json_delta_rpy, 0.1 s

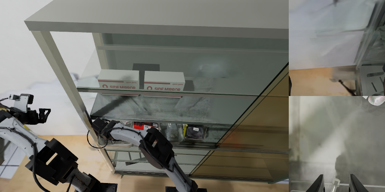R 290 176 42, 43 7 -90, 6 -100 -4, 28. L 275 511 294, 83 1 -55, 0 -100 -1, 98. Camera -123 -14 877, 66 2 -75, 5 -100 1

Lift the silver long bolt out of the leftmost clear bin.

{"right": {"position": {"x": -1.1, "y": 0.5, "z": -2.8}, "rotation": {"roll": -0.6, "pitch": 0.4, "yaw": 0.5}, "grip": 0.29}}
